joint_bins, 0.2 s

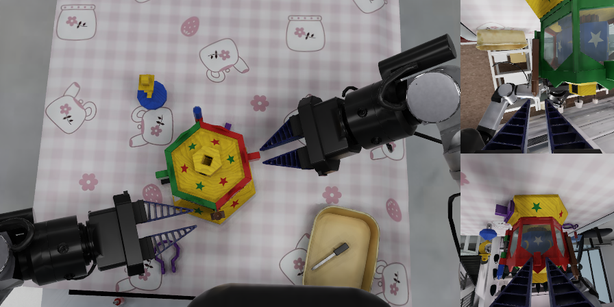R joints -40 -38 21 -86 -96 85 16, 343 -41 131, -17 74 -65, -97 -23 0, 21. L joints 17 58 -13 -124 129 43 13, 231 81 166, 27 -93 -26, 96 25 9, 23. Camera 162 15 968, 21 1 -98, 3 -100 0

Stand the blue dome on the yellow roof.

132 116 130 109 134 133 133 54 135 153 141 108 126 102 96 60
